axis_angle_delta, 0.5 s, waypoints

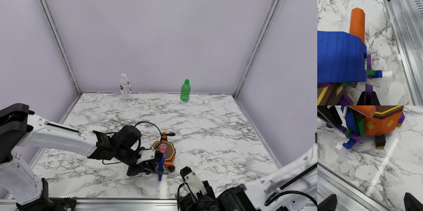R 43 -105 78, 64 36 -68, 50 -87 1, 78. L 129 23 65, -9 -71 -70, -99 12 1, 9. Camera -174 1 659, 77 -1 -64, 0 -100 1

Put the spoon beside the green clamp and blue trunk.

right rotation: 0.51 -0.61 -0.61 0.1; gripper: 7.9
left position: -0.1 -0.8 0.1; rotation: -1.00 0.03 0.04 0.3; gripper: 0.0
